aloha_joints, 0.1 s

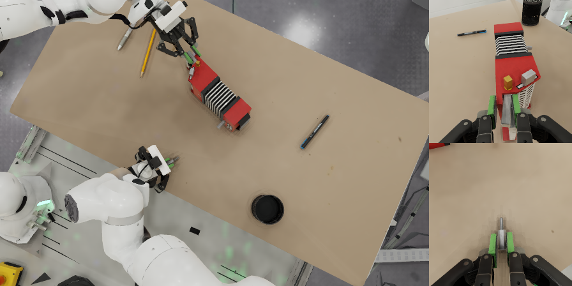R joints 56 15 16 -123 -49 115 139, 289 28 24, 55 -34 -76, -52 -85 0, 11. L joints 33 51 -58 -92 -23 115 107, 596 84 116, -32 -82 -47, -93 37 0, 20. Camera 275 -137 1181, 11 6 -99, 43 -90 0
[0.573, 0.891, -1.015, -1.598, -0.396, 2.005, 1.868, 0.25, 0.976, 0.261, 0.284, -2.155, -0.858, 2.014, 2.423, 0.13]

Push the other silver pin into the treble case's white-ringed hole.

[0.573, 0.891, -1.015, -1.598, -0.396, 2.005, 1.868, 0.00, 0.952, 0.189, 0.279, -2.158, -0.849, 2.026, 2.352, 0.00]
